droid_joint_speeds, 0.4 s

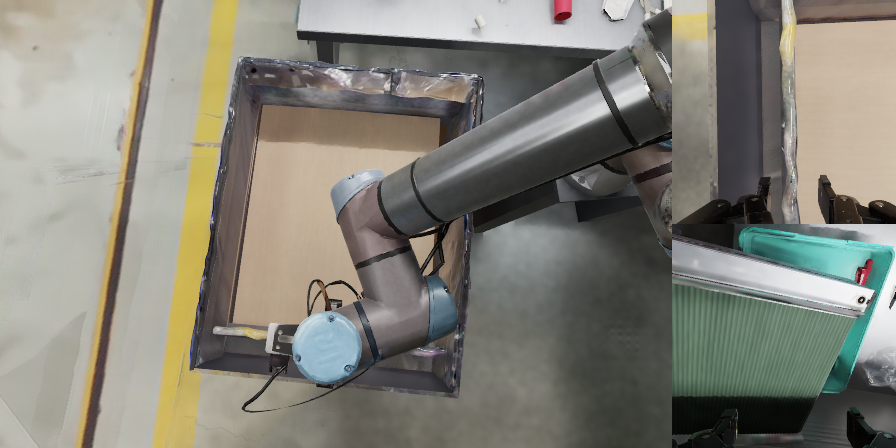R joints 46 -126 111 -95 -70 -41, 380 -288 413, 48 1 -87, -2 100 0, 88. L joints 194 -63 106 -136 -85 -154, -295 768 15, -10 1 -99, 97 -20 -11, 41. Camera -200 738 793, 15 0 -99, -9 -100 -1

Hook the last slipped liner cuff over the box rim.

[0.00, 0.00, 0.00, 0.00, 0.00, 0.00, 0.00, 0.00, 0.08, 0.02, -0.11, 0.00, 0.01, 0.54]
